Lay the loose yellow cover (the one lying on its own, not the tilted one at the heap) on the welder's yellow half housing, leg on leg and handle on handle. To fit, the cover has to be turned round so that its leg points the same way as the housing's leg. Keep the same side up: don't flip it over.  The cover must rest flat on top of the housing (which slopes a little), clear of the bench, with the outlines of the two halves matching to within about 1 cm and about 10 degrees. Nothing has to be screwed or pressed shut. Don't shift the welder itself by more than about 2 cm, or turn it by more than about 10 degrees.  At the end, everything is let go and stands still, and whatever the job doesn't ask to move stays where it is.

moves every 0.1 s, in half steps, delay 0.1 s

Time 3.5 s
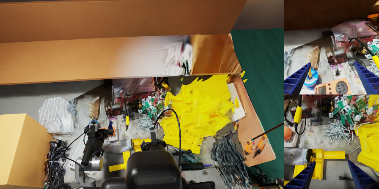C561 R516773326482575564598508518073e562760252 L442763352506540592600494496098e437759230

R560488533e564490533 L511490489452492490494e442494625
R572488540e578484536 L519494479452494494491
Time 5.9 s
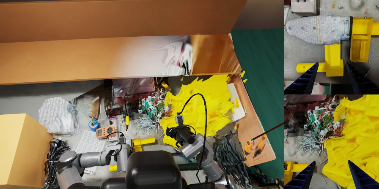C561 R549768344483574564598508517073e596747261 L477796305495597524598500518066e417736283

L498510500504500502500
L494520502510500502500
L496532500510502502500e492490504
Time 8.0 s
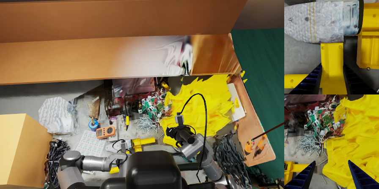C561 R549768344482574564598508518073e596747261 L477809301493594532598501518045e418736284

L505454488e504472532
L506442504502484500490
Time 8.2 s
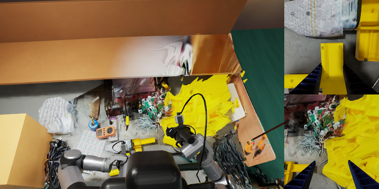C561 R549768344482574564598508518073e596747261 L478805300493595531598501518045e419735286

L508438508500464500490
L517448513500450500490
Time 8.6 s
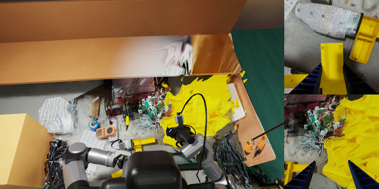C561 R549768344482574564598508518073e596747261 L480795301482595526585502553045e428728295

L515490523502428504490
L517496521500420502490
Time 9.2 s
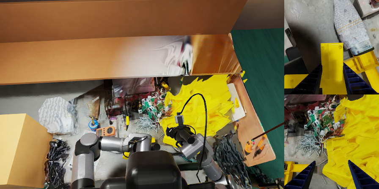C561 R549768344482574564598508518073e596747261 L485794306467594498507504600045e441723302

L521498519498404500490
L521500517496404500490e506492504
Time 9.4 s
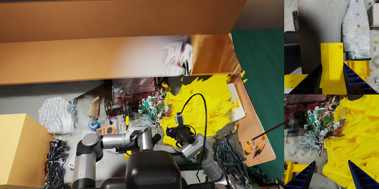C561 R549768344482574564598508518073e596747261 L487794308470594486472505596045e443723302

L521500517496406498490e498488506
L517498525500410498490
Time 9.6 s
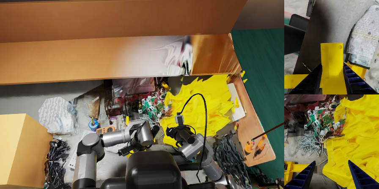C561 R549768344482574564598508518073e596747261 L490794309477594475440506580045e443723302

L517498519498412498490
L519498515498418498490
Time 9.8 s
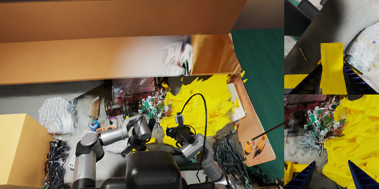C561 R549768344482574564598508518073e596747261 L492794311487594469418507556045e442724302

L517500517498422498490e472496499
L515500515498430496490e466492498
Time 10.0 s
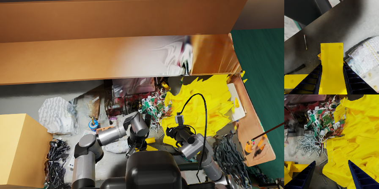C561 R549768344482574564598508518073e596747261 L494794312498594466405509529045e439724301

L509500516500436498490
L514498509500446498490
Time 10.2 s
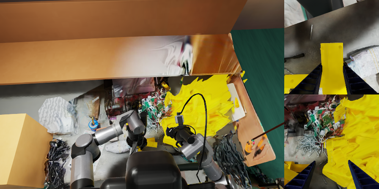C561 R549768344482574564598508518073e596747261 L495794315506594467400508505045e437726300

L512498509500456498490
L516498495496474494490
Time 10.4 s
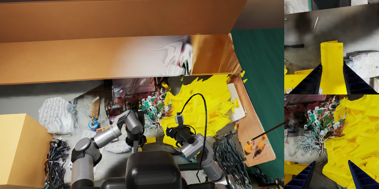C561 R549768344482574564598508518073e596747261 L495794316511595469401508489045e439733295

L508496494498490496490
L502496500
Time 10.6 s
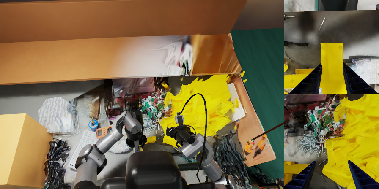C561 R549768344482574564598508518073e596747261 L496794316514594468401510486045e441737292

hold
hold
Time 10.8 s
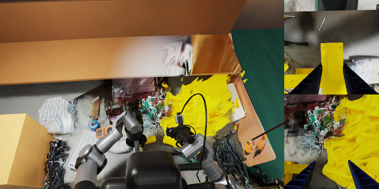C561 R549768344482574564598508518073e596747261 L496794316514594468401510486045e441737292

hold
L502510500500500500490
L504520500
L502530498
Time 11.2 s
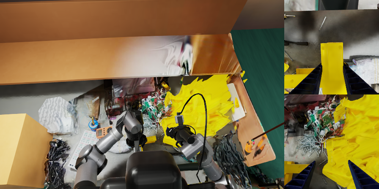C561 R549768344482574564598508518073e596747261 L497796316514594469402510486045e441738292

L502534498e492492506
L498530498e486488509
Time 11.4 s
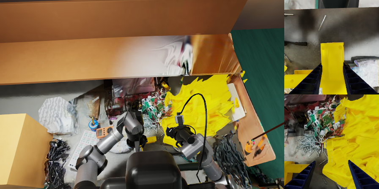C561 R549768344482574564598508518073e596747261 L498799315515594468402511486045e440737292

L488522503
L490516500
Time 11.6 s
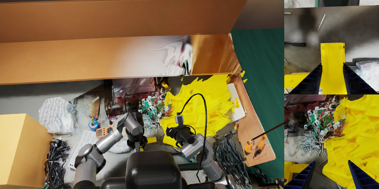C561 R549768344482574564598508518073e596747261 L497801316514594469401510486045e439737292

L492512500
L492508500
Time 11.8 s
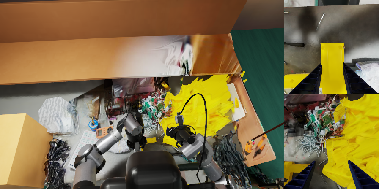C561 R549768344482574564598508518073e596747261 L497802315514594468401510486045e439737292

L494504502e494492506
L496502502e494492506
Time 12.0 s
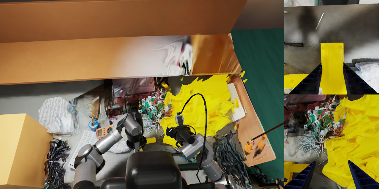C561 R549768344482574564598508518073e596747261 L496802315514594468402510486045e439737292

L496502502
hold
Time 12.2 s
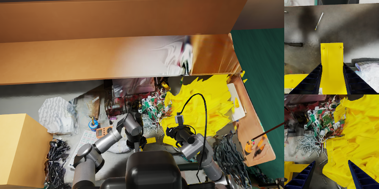C561 R549768344482574564598508518073e596747261 L496802316514594469401510486045e438736293

hold
L498502500500500500514
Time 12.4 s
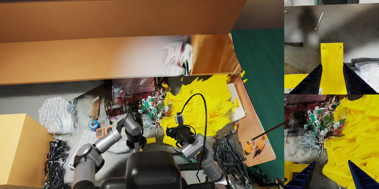C561 R549768344482574564598508518073e596747261 L496802316514594468401510486045e438736293

L498500500500500500513
L498500500500500500509
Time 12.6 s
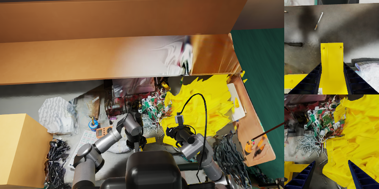C561 R549768344482574564598508518073e596747261 L496803316514594469401510486056e438736293

hold
hold
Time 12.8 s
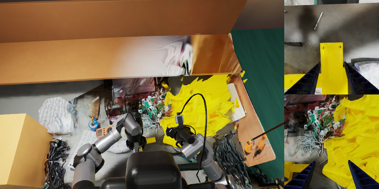C561 R549768344482574564598508518073e596747261 L496803316514594468402510486056e438736293

hold
L500488504
L498478508
L495458516
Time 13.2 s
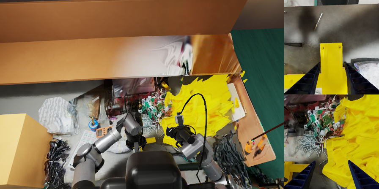C561 R549768344482574564598508518073e596747261 L495801316514594468401510486056e438735293

L493446520
L490438505502508500509
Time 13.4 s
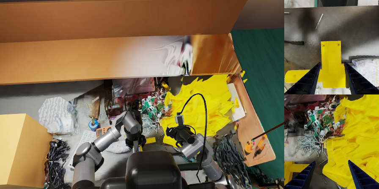C561 R549768344482574564598508518073e596747261 L495796318514594468401510486056e437733295

L487438485500516500509
L487448481500518498517
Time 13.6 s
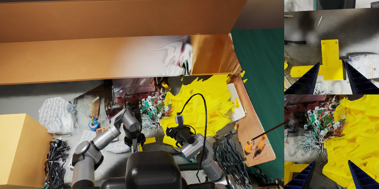C561 R549768344482574564598508518073e596747261 L493789316512594467401509492064e436732296

L483458487502514498513
L488478493502508500507
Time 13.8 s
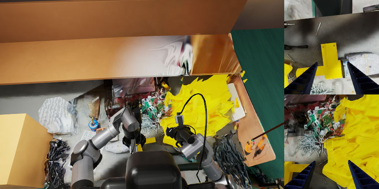C561 R549768344482574564598508518073e596747261 L491785314511593466401511497076e435730297

L496494500
hold
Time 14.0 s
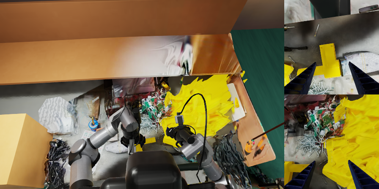C561 R549768344482574564598508518073e596747261 L491784314510594467401510498077e433729297

hold
hold
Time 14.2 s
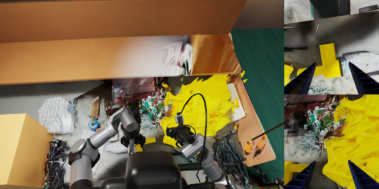C561 R549768344482574564598508518073e596747261 L491784314510594467401510498077e433729297

hold
hold
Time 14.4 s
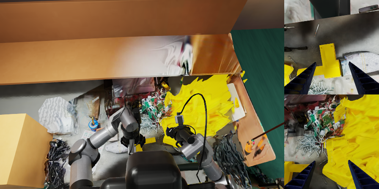C561 R549768344482574564598508518073e596747261 L491784314510594467401510498077e433729297

hold
hold
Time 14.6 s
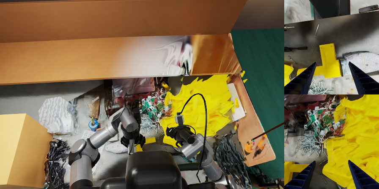C561 R549768344482574564598508518073e596747261 L491784314510594467401510498077e433729297

hold
hold
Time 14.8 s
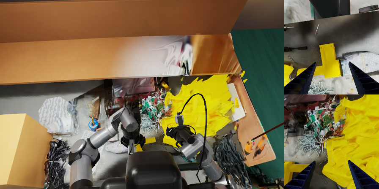C561 R549768344482574564598508518073e596747261 L491784314510594467401510498077e433729297

hold
hold
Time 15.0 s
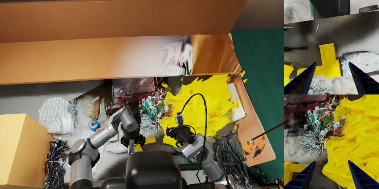C561 R549768344482574564598508518073e596747261 L491784314510594467401510498077e433729297

hold
hold
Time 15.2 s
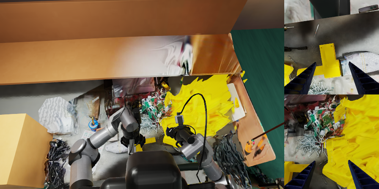C561 R549768344482574564598508518073e596747261 L491784314510594467401510498077e433729297

done
